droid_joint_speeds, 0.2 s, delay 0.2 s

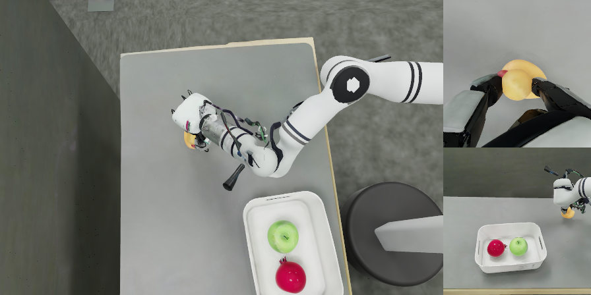R joints -91 62 -37 54 44 -74 114, 545 -66 76, 7 5 -100, 52 -85 -1, 29, tips 21 43 156, 19 96 163, 3 66 88, -17 69 81, -37 69 77. Camera 495 216 961, -2 -27 -96, -100 9 0

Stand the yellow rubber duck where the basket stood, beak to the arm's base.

[0.13, -0.22, -0.12, 0.48, -0.45, 0.41, 0.04, 1.00, 0.000, 0.000, 0.000, 0.000, 0.000, 0.000, 0.000, 0.000, 0.000, 0.000, 0.000, 0.000, 0.000, 0.000, 0.000]
